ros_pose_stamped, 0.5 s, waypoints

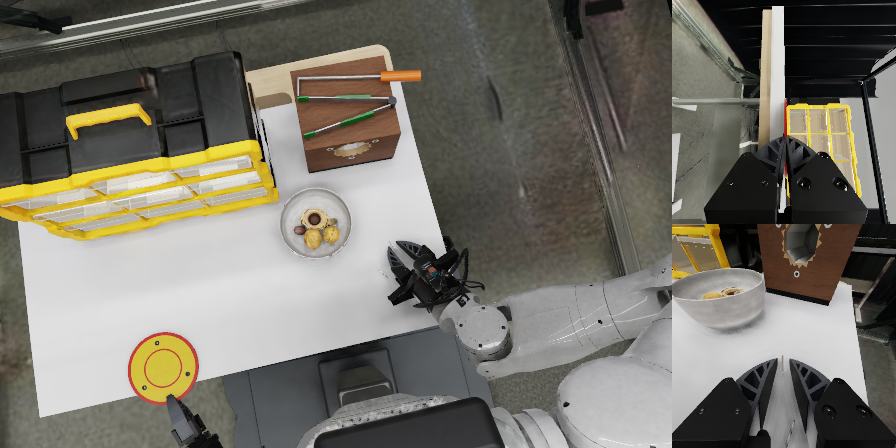R 275 -118 8, 75 33 -57, 40 -92 0, 17. L 99 348 2, 93 37 0, 0 0 100, 3. Camera 155 31 1025, 19 -4 -98, -21 -98 0
right_pose: {position: {x: 0.2752, y: -0.1175, z: 0.0083}, orientation: {x: -0.868, y: -0.182, z: -0.452, w: 0.093}}
right_gripper: {position: 0.0167}
left_pose: {position: {x: 0.0985, y: 0.3478, z: 0.0015}, orientation: {x: 0.396, y: 0.585, z: 0.585, w: 0.398}}
left_gripper: {position: 0.0031}

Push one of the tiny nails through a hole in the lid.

right_pose: {position: {x: 0.2740, y: -0.1180, z: 0.0065}, orientation: {x: -0.867, y: -0.182, z: -0.454, w: 0.094}}
right_gripper: {position: 0.0113}
left_pose: {position: {x: 0.0986, y: 0.3476, z: 0.0016}, orientation: {x: 0.395, y: 0.585, z: 0.586, w: 0.398}}
left_gripper: {position: 0.0000}
